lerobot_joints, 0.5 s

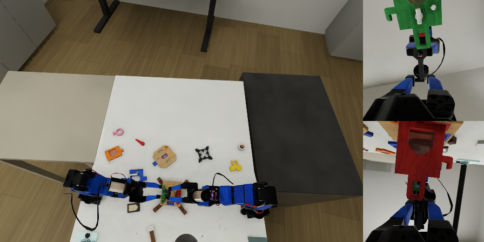R joints 12 -3 41 -24 100, -6 5 126, 0 97 -23, -99 -2 -11, 22. L joints -5 -13 75 -74 86, 0 54 155, -3 -98 19, 99 -1 12, 23. Camera -90 -19 824, 47 2 -88, 8 -100 2
{"right_j1.pos": 12.2, "right_j2.pos": -3.2, "right_j3.pos": 41.5, "right_j4.pos": -24.2, "right_j5.pos": 99.6, "right_grip.pos": 19, "left_j1.pos": -5.4, "left_j2.pos": -12.6, "left_j3.pos": 75.4, "left_j4.pos": -74.0, "left_j5.pos": 85.8, "left_grip.pos": 20}

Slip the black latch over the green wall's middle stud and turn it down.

{"right_j1.pos": 12.7, "right_j2.pos": -3.5, "right_j3.pos": 41.6, "right_j4.pos": -24.8, "right_j5.pos": 99.8, "right_grip.pos": 0, "left_j1.pos": -5.8, "left_j2.pos": -11.5, "left_j3.pos": 74.9, "left_j4.pos": -75.0, "left_j5.pos": 86.4, "left_grip.pos": 20}
